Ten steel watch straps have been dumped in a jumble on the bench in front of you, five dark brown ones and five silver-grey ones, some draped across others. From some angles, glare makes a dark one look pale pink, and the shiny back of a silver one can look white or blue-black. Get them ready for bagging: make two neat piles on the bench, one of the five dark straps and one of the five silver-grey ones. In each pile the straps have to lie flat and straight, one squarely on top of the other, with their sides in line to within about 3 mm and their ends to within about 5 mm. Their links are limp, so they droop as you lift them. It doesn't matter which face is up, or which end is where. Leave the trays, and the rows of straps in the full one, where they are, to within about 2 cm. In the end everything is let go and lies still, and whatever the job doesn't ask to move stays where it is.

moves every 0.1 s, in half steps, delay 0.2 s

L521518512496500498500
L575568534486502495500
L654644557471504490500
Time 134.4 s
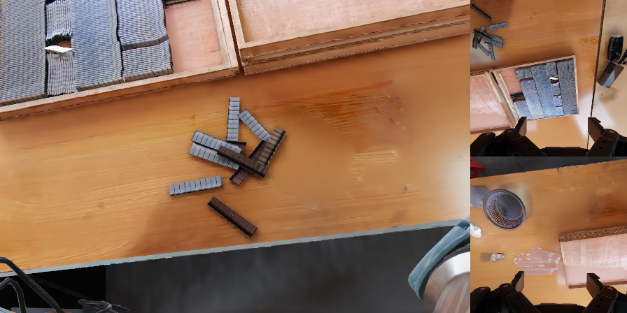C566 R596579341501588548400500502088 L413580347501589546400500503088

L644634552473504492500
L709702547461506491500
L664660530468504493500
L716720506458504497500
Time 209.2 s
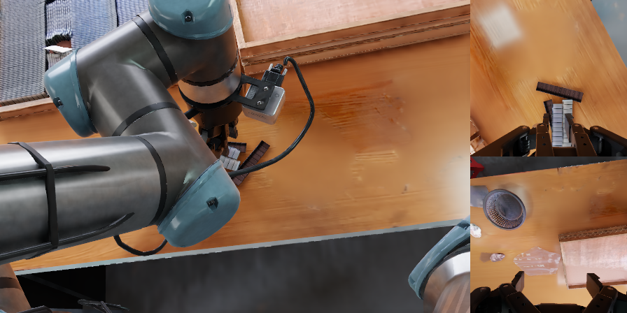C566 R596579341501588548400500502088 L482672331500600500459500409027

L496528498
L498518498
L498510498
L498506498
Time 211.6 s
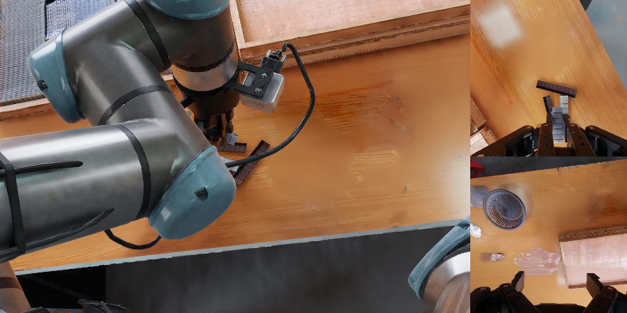C566 R596579341501588548400500502088 L482665331499600500461499408018

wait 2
L481502506500494500490
L434502525500478500490
L370500543500456500490
L305500552500434500490
L265500547500418500490
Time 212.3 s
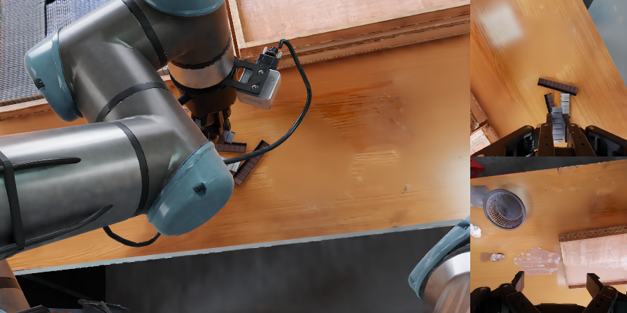C566 R596579341501588548400500502088 L478665333500600500465500406018

L259500532500416500490
L298502516500430500490
L359502504500450500490
L414502499500470500490
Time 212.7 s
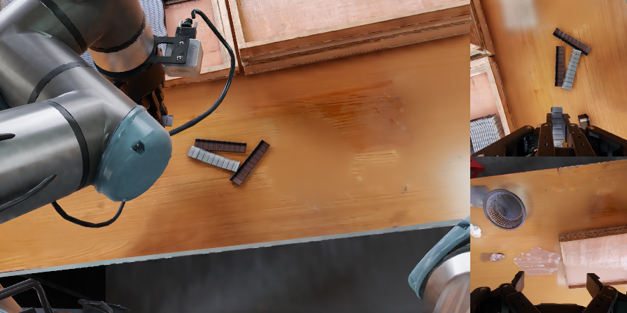C566 R596579341501588548400500502088 L451664339500600500497500400018

L454500496500484500490
L476500496500492500490
L488500497
L494500498
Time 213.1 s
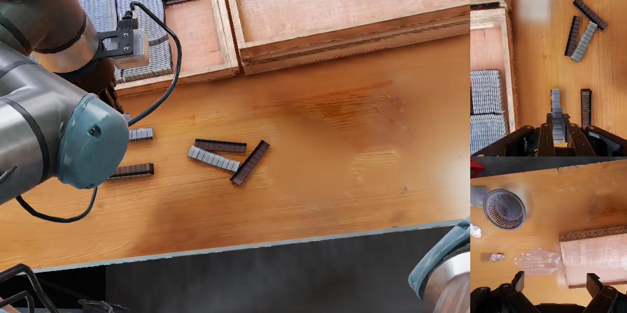C566 R596579341501588548400500502088 L441665339500600500509500400018

hold
hold
hold
hold
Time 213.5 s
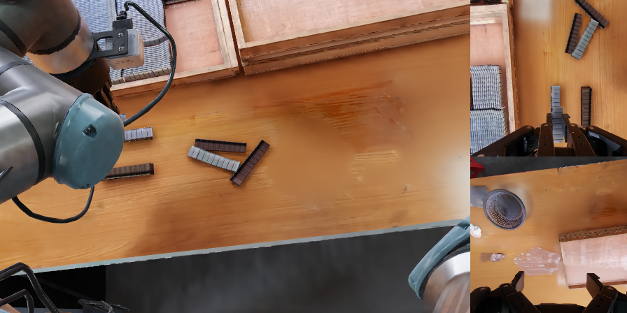C566 R596579341501588548400500502088 L440664339500600500510500400018

hold
L510510501
L518518501
L526526502
L530532504
L532534505
L526530504
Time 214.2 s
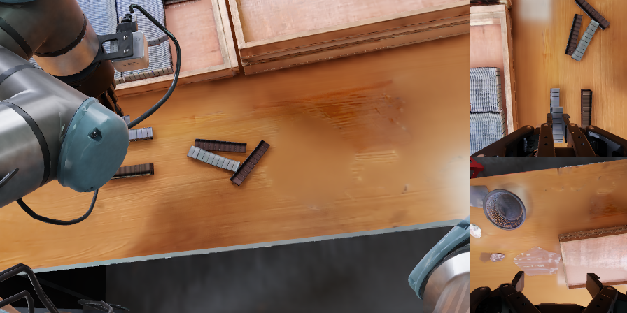C566 R596579341501588548400500502088 L442667339500600500510500400018

L524532502
L520534502
L516528501
L512530501
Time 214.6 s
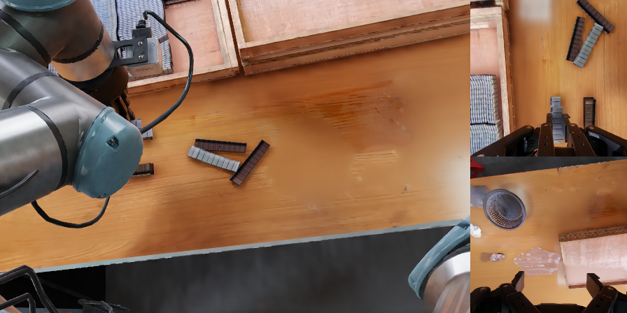C566 R596579341501588548400500502088 L445670339500600500510500400018

L510530503
L508528503
L506522502
L504514500
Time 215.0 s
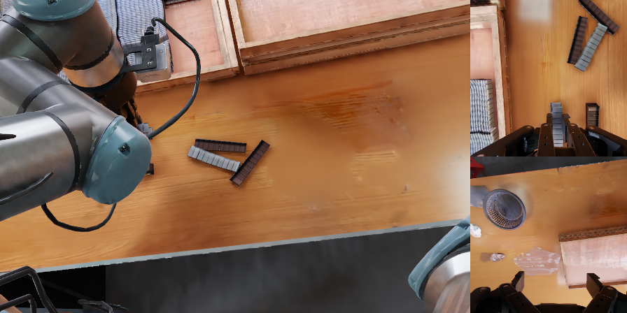C566 R596579341501588548400500502088 L447674339500600500510500400018

L502508500500500500514
L500504500500500500509
L486472499500500500509
L472442498500500500509
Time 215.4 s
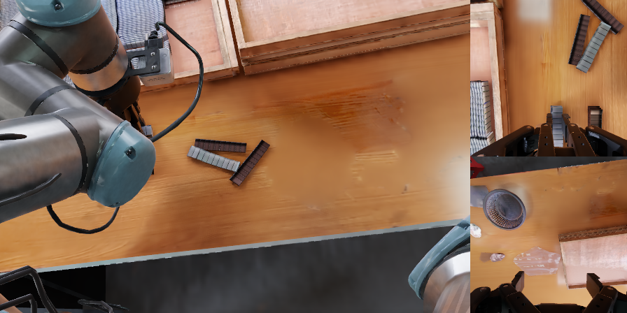C566 R596579341501588548400500502088 L447675339500600500510500400018

L474442498500500500508
L480452500
L488470501
L494482502
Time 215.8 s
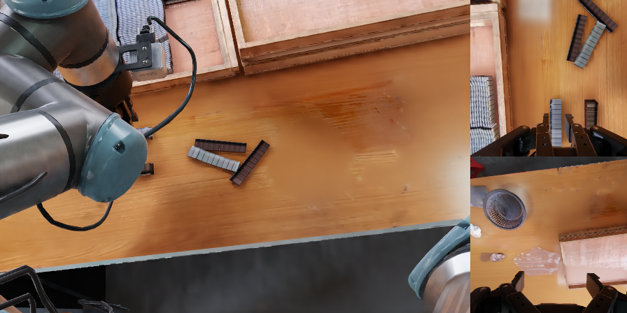C566 R596579341501588548400500502088 L445671339500600500510500400027

L498490502
L498494502
hold
hold
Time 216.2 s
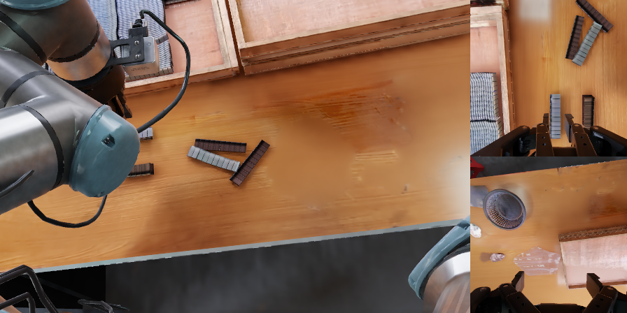C566 R596579341501588548400500502088 L443668339500600500510500400027

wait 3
L500514500
L498524500
L496534500
L492540497
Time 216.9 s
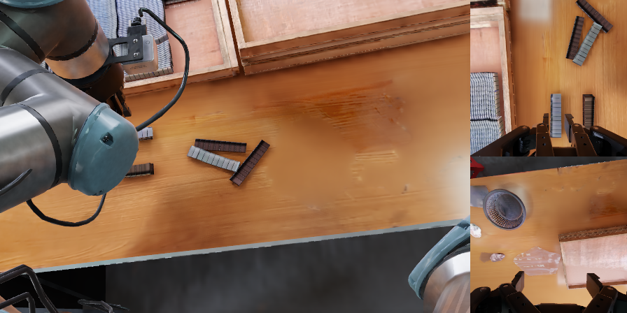C566 R596579341501588548400500502088 L443668339500600500510500400027

L492542497
L492540497
L492534497
L494526498
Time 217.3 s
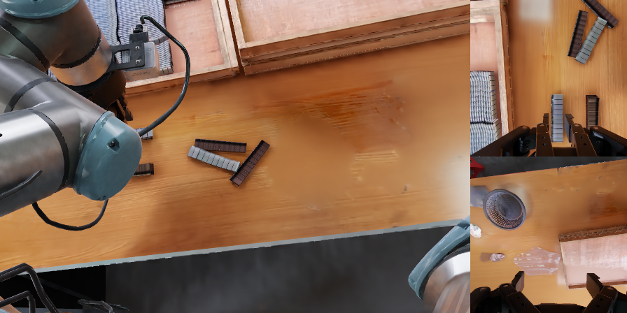C566 R596579341501588548400500502088 L443672339500600500510500400027

L496516498
L498510498
L498506498
L498504498
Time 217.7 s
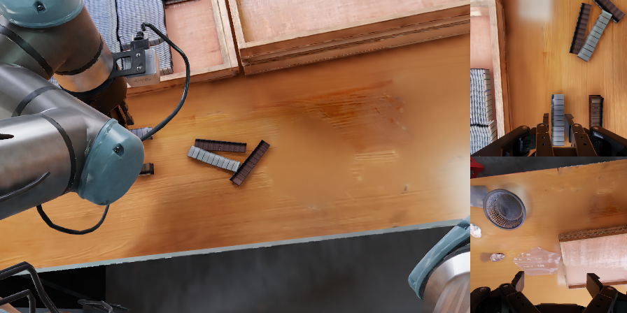C566 R596579341501588548400500502088 L442676339500600500510500400027

L498504498
L498502498500500500482
L498502498500500500482
L500500500500500500482
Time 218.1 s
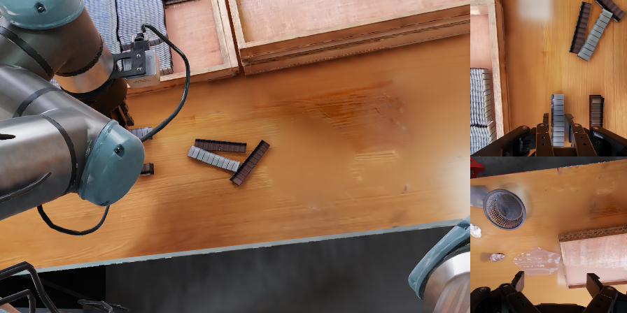C566 R596579341501588548400500502088 L442676339500600500510500400027

hold
L500498500500500500508
L500498500500500500509
L500466500500500500509
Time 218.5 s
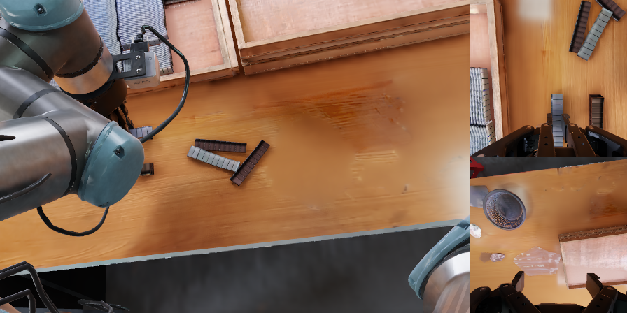C566 R596579341501588548400500502088 L442676339500600500510500400017

L500436500500500500510
L502436502500500500509
L502450502
L502468500
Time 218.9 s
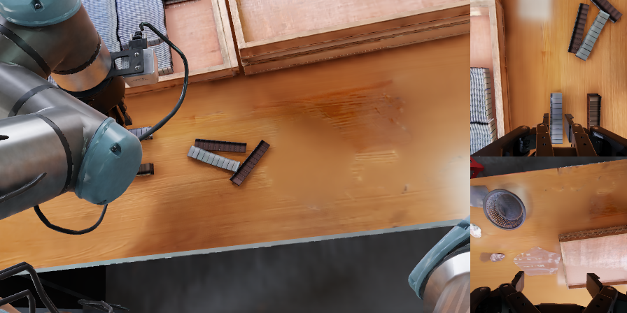C566 R596579341501588548400500502088 L442672339500600500510500400026

L500484500
L500492500
L500496502
L502498502
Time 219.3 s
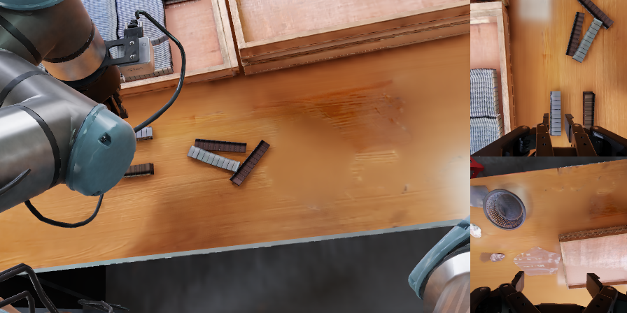C566 R596579341501588548400500502088 L442669339500600500510500400027

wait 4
L524502502500504500500
L588506503500514500500
L671514496500526500500
L745522478500536500500
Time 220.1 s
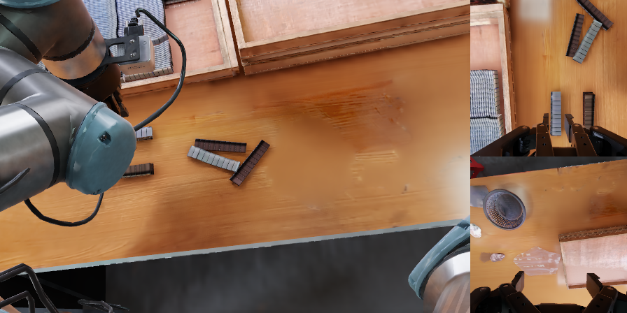C566 R596579341501588548400500502088 L444668339500600500509500400027

L711518477500530500500
L720522458500532500500
L682520453500526500500
L632516461500518500500
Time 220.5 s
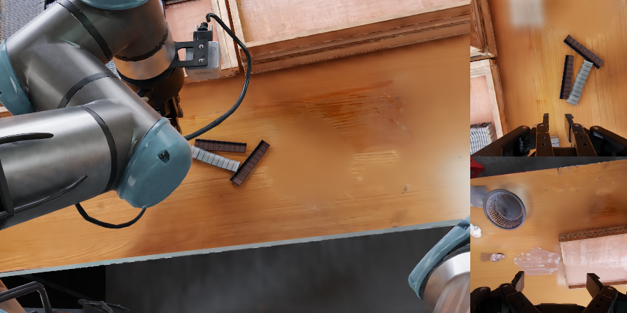C566 R596579341501588548400500502088 L469670338500600500496500400027

L585510473500512500500
L545506484500506500500
L523502492
L510502497
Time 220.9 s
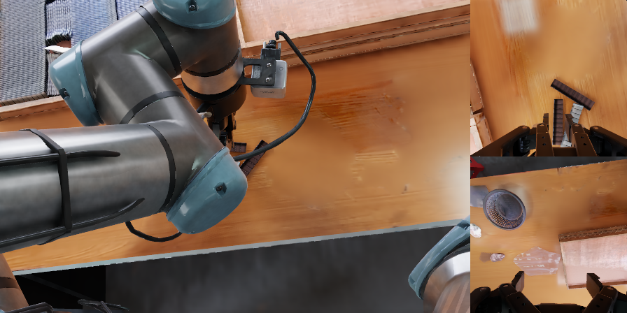C566 R596579341501588548400500502088 L483672334500600500489500401027

L504500498
hold
hold
hold
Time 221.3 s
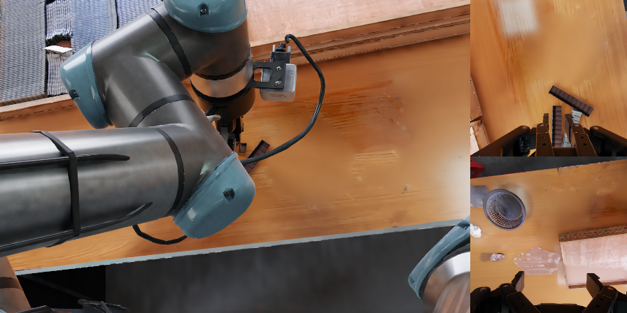C566 R596579341501588548400500502088 L486672333500600500488500401027

hold
L500512500
L502524498
L504536498500498500500
L506544497
L506540497500496500500
L504530496
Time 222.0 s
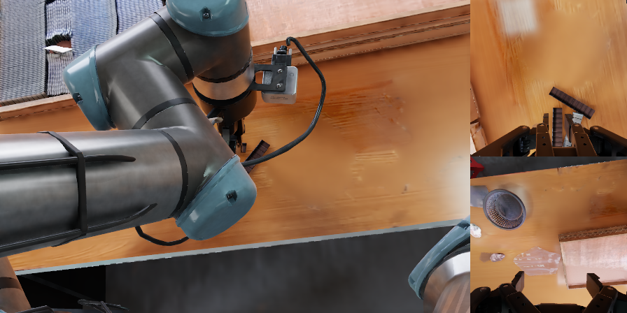C566 R596579341501588548400500502088 L486674333500600500488500401027

L502520498
L500510498
L498506498
L498504498
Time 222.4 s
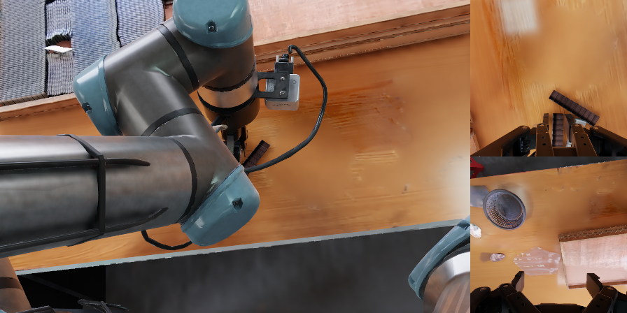C566 R596579341501588548400500502088 L487678333500600500489500401027

hold
L498502498500500500482
L498500500500500500482
L500500500500500500482
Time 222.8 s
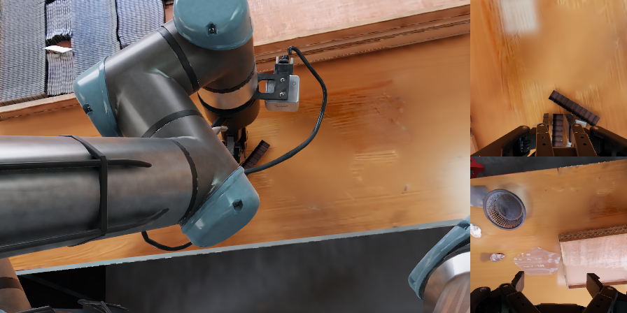C566 R596579341501588548400500502088 L487679333500600500490500401027

hold
L500466500500500500490
L500432500500500500492
L500400500500500500492
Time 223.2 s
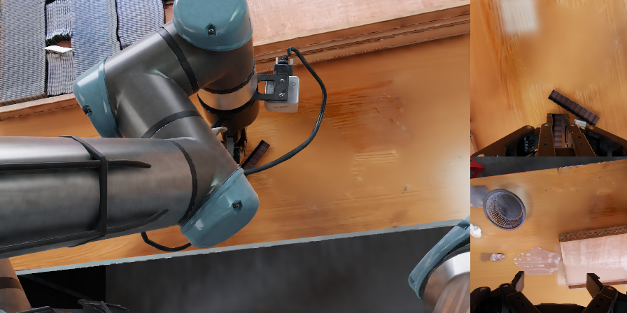C566 R596579341501588548400500502088 L487679332500600500490500401017

L502378502500500500492
L502402502
L502430502
L500458500
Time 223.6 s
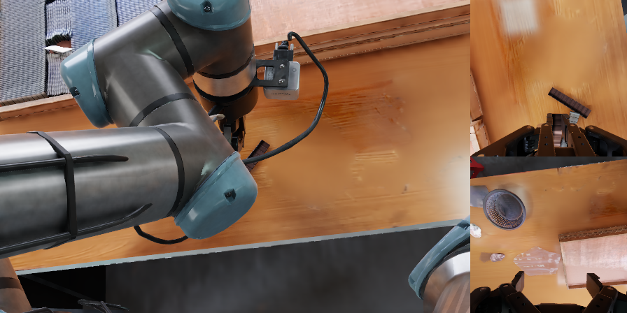C566 R596579341501588548400500502088 L487669332500600500490500401017

L500478500
L500488500
L502494500
hold
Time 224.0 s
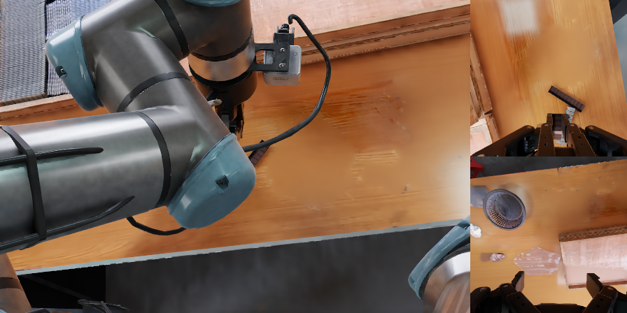C566 R596579341501588548400500502088 L487662332500600500490500401017

hold
hold
hold
hold
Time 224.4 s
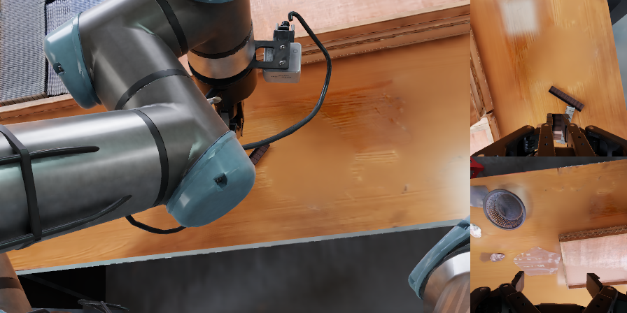C566 R596579341501588548400500502088 L487662332500600500490500401017

hold
hold
hold
hold
hold
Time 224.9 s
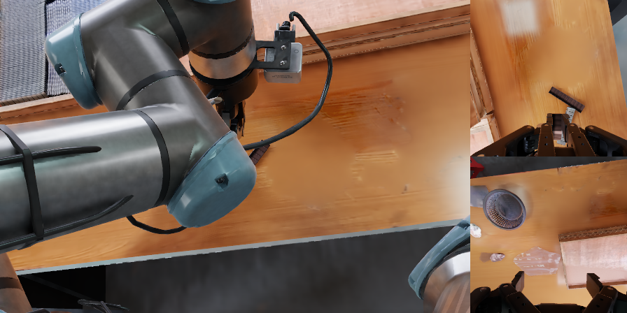C566 R596579341501588548400500502088 L487662332500600500490500401017

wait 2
L470494502500498500490
L398488496500488500490
L309484482500478500490
L239488458500468500490
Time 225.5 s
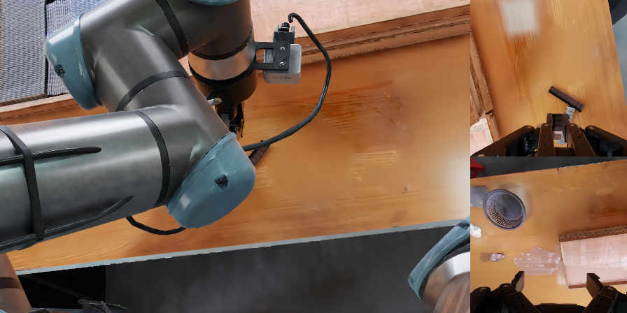C566 R596579341501588548400500502088 L485662332500600500490500400017

L277494460500472500490
L278504444500470500490
L322510445500476500490
L373510455500482500490
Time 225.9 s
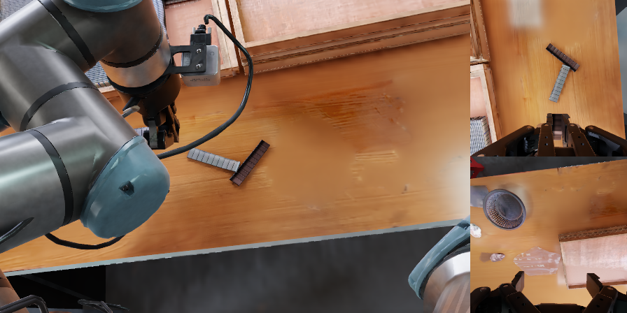C566 R596579341501588548400500502088 L461660329500600500501500400017

L420508469500488500490
L457506482500494500490
L479502492
L490502497
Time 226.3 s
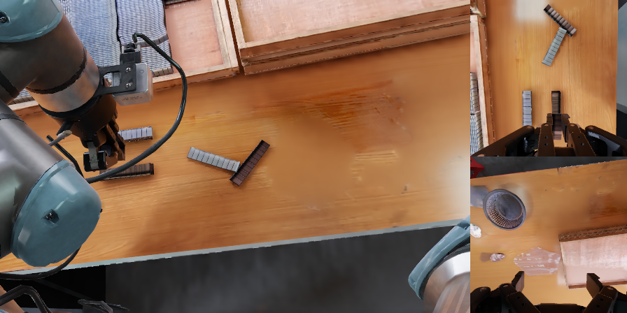C566 R596579341501588548400500502088 L443661324500600500509500400017

L496500498
hold
hold
hold
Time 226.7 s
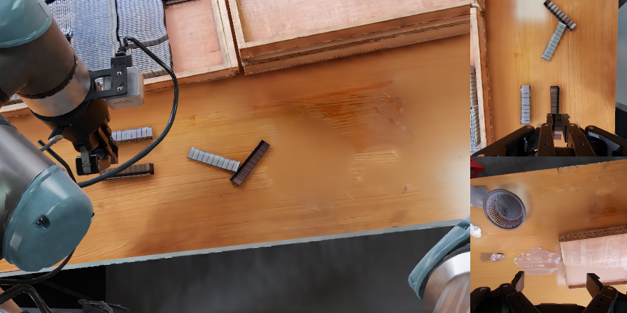C566 R596579341501588548400500502088 L441662323500600500510500400017

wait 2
L510508503
L516518503
L524526504
L528532504
L530536502
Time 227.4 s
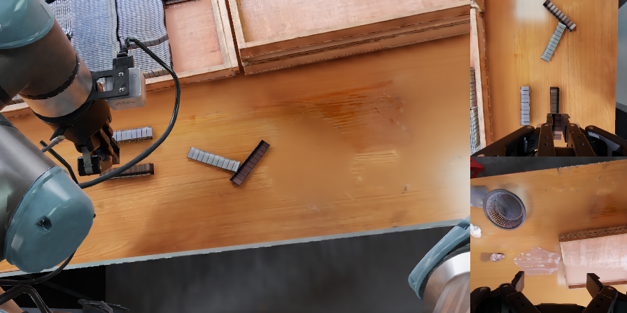C566 R596579341501588548400500502088 L442662323500600500510500400017

L532536503
L530536502
L528538502
L526540504
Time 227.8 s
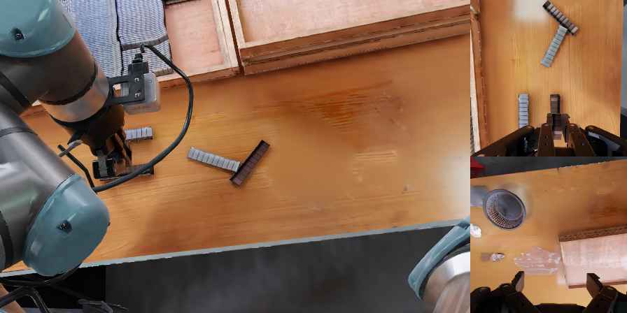C566 R596579341501588548400500502088 L446666324500600500510500400017

L522536504
L518536501
L512536501
L510534501
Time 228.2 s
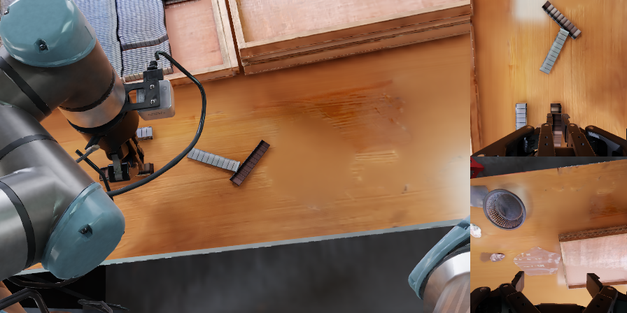C566 R596579341501588548400500502088 L449671324500600500510500400017

L506526500
L504518500
L502510500500500500514
L500504500500500500510
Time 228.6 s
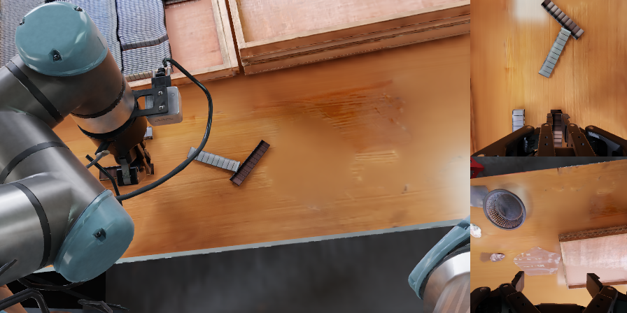C566 R596579341501588548400500502088 L450675324500600500510500400017

L474472498500500500510
L450442496500500500510
L452442496500500500508
L462452497
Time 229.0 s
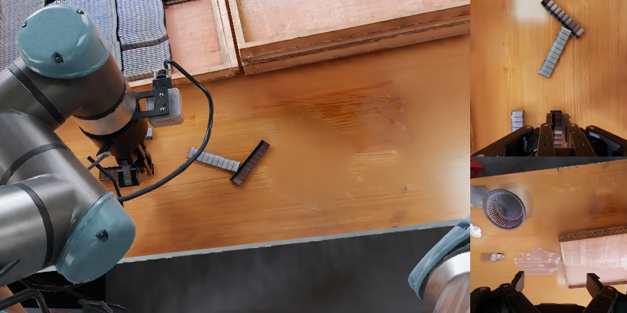C566 R596579341501588548400500502088 L449674324500600499510499400029

L478470498
L488484499
L494492502
L498494502
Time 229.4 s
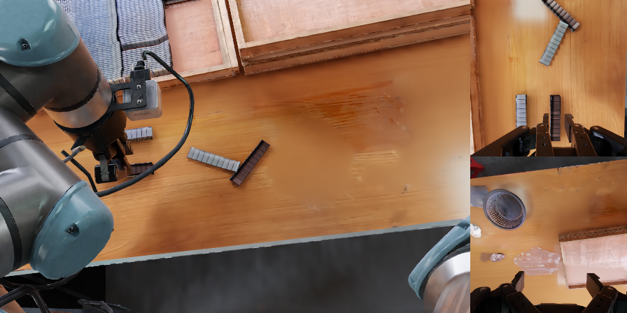C566 R596579341501588548400500502088 L445669323500600499510500400027

hold
hold
hold
hold
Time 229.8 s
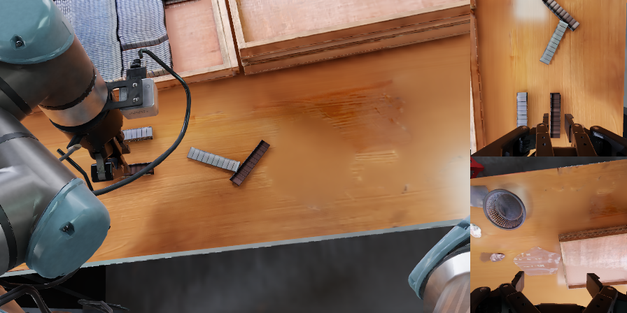C566 R596579341501588548400500502088 L444668323500600500510500400027

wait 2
L539504509500516500500
L626512526500552500500
L716526532500588500500
L699524526500580500500
L695530516500578500500
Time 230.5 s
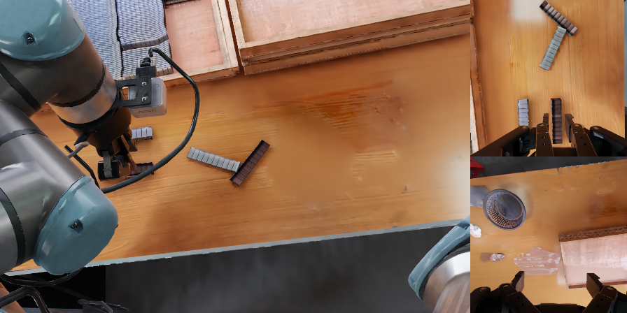C566 R596579341501588548400500502088 L450668325500600500502500400027

L634522505500554500500
L586516501500534500500
L548510498500520500500
L524504498500510500500
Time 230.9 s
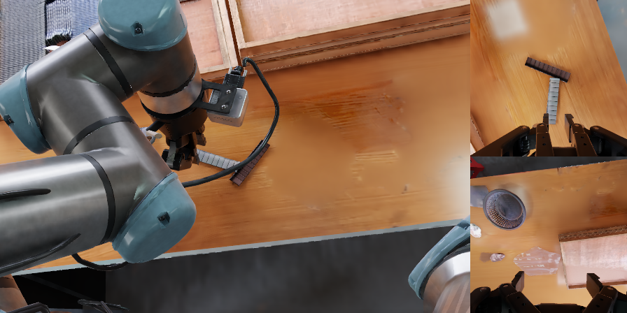C566 R596579341501588548400500502088 L472671328500600500471500404027

L512502499
L506500500
hold
hold
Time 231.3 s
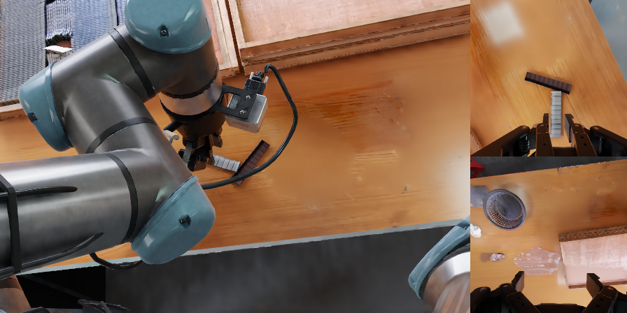C566 R596579341501588548400500502088 L477672327500600500464500407027

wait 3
L498512500
L498524498
L498536498
L496542496
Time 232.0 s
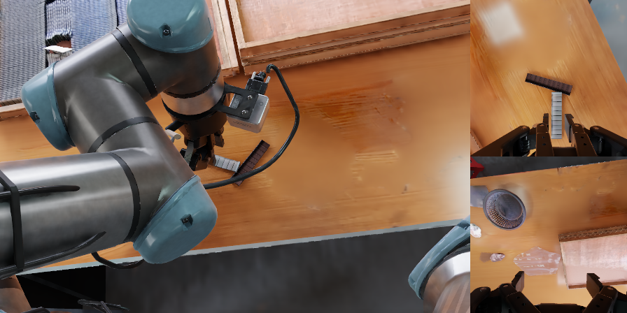C566 R596579341501588548400500502088 L477672328500600500464500407027

L496540496
L498530498
L498520498
L498512498
